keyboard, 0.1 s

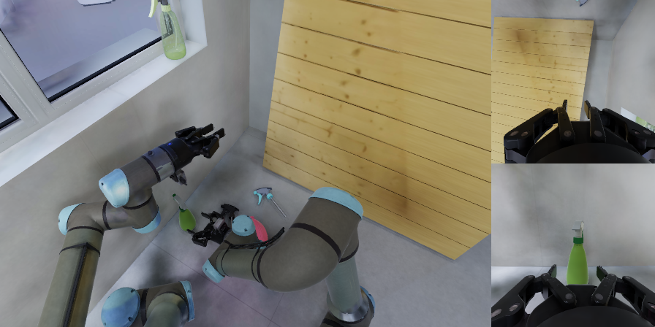R -214 996 536, -84 21 50, 51 1 86, 87. L -89 509 563, 66 10 75, -75 13 64, 41. Camera 1083, 0 76 65, 100 0 0

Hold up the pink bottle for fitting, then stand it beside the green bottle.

R> d1 r1 s3 k2 e1 l2
